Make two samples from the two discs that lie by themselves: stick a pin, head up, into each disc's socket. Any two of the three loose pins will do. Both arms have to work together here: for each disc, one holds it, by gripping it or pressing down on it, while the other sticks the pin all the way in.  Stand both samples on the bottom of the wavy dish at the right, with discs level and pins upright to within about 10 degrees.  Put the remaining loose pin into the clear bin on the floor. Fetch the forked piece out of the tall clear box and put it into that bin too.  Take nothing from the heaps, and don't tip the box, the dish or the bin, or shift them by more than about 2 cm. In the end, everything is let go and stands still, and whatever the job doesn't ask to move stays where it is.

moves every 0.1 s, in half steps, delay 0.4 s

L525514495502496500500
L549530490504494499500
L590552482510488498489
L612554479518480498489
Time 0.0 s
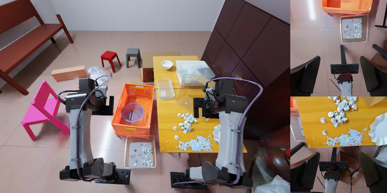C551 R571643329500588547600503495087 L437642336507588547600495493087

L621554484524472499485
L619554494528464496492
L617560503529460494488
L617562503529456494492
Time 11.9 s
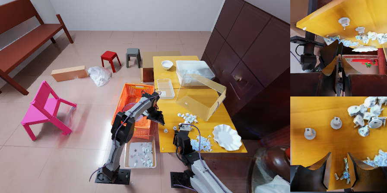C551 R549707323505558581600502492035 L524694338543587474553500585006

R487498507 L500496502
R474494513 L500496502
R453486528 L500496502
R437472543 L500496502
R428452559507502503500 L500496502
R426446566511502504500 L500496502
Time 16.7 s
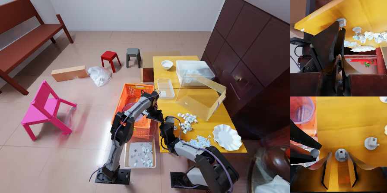C551 R530711339504557582600502494035 L523694340543587477552497585006

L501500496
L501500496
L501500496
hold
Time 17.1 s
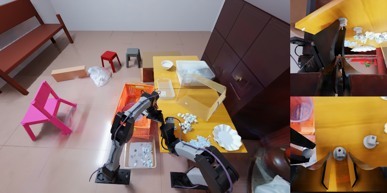C551 R531712338504558582600502494035 L523694340543587476552498585006

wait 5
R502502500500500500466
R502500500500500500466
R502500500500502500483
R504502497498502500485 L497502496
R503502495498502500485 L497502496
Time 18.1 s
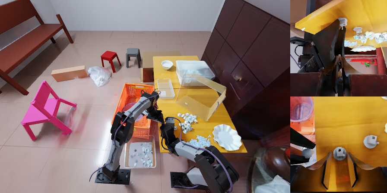C551 R531713338503558581600502495026 L523694339543587476552498585006

R503502495498502500485 L497502496
R503502495 L497502496
R503502495 L497504496
R503504495 L497502496
R503504495 L497502496
R503502495 L497502496
R503502495 L497502496
R503504495 L497502496
R503504495 L497502496
R503504495 L497502496
R503504495 L497502496
R503504495 L497502496
R503502495 L497502496
R503502495 L497502496
R503486495 L497502496
R503470495 L497502496
R505456493498488500490 L497502496
R505442493503474504490
R493442497508450509490 L508500517508498498494
R484454493508430511490 L506500531512496498494
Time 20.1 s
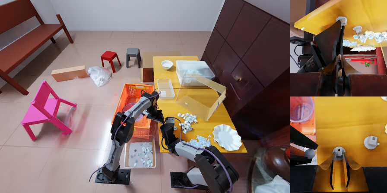C551 R531712338503558581600502495016 L523693339543587476552498585006

R480478480506416509490 L505502534514494497494
R469482478508406509490 L505502534514494497494
R457474478515400513490 L511506526512496498494
R453464479519396514490 L512508518510496498494
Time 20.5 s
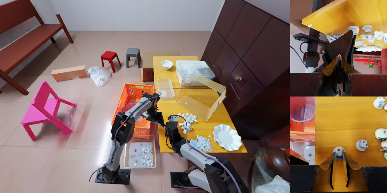C551 R535706338495557582600505503016 L523694335541586469555504584006

R452464475520394516490 L516516507508496500494
R452466473518392517490 L520524498504496501494
R452464477515404515490 L523528491
R455458479517420515490 L528526486
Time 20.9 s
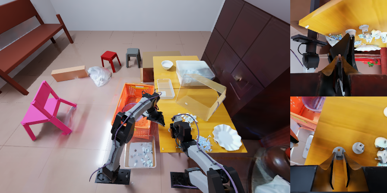C551 R538706336471558576595508530016 L524694336542586472555501584006

R456464476515442513490 L525522491
R463472479508462511490 L519520494
R470478484506476509490 L510512500504496501494
R478476492504482509490 L505508503504496501494
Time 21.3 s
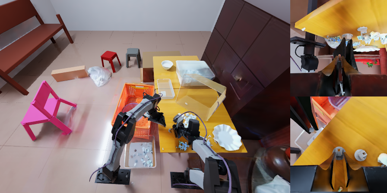C551 R538705334437552558572511569016 L526697336543586473554499584006

R481476496504486507490 L503506504
R481476498504488507490 L503502504
R485480497503492505490
R489488496501494504490
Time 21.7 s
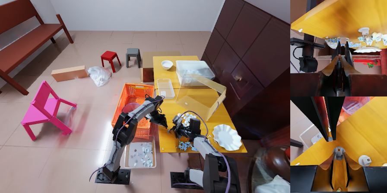C551 R535703331427548549560510580016 L529699334543586473554499584006

R493492497
R496492501
R498494500
R498496500
